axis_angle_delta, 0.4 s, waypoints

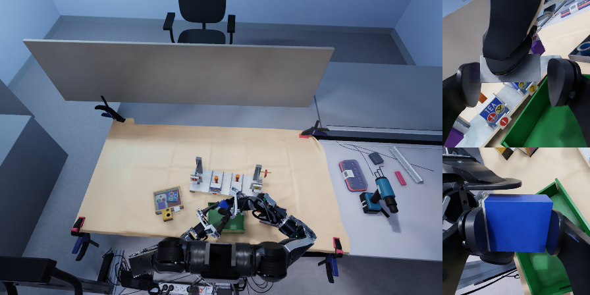R 258 2 162, 6 83 -56, 82 -36 -44, 56. L 245 5 161, 64 -75 19, -57 -62 -54, 69. Camera -143 1 1255, 55 2 -83, 5 -100 1

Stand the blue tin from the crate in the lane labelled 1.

right position: -0.2 0.1 -0.1; rotation: -0.29 0.10 0.95 0.9; gripper: 4.5
left position: 0.1 0.0 0.1; rotation: -0.08 -1.00 -0.05 0.2; gripper: 4.2
